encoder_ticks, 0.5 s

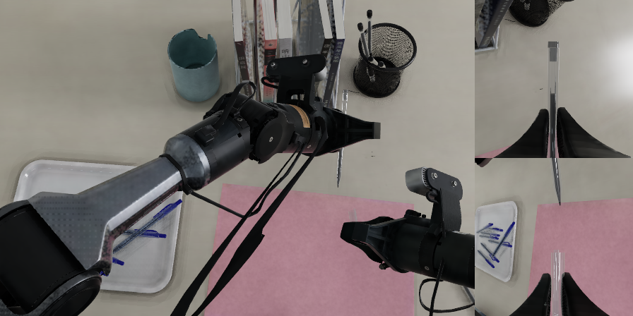R joints 5 69 -20 78 41 -49, 217 -138 126, 38 66 -65, 3 -71 -70, 8. L joints -48 117 -90 -19 27 -24, 355 -125 141, 34 -56 -75, -26 -83 50, 7. Camera 3 -4 853, 40 2 -92, 1 -100 -2
2103,2833,1825,2935,2514,1494,8,1506,3381,1028,1834,2358,1777,7

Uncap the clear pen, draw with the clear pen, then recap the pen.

2111,2831,1816,2960,2514,1487,2,1577,3444,898,1676,2566,1754,0
